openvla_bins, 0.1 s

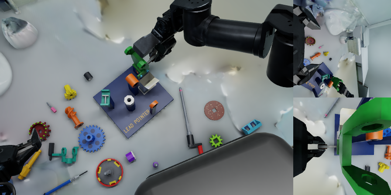R 34 -158 908, -20 37 91, -67 -73 16, 18. L -339 84 622, -9 -64 77, 99 -10 4, 107. Camera 907, 0 -25 -97

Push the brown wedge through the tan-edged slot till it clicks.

127 129 128 126 127 128 0 128 128 128 128 128 128 255
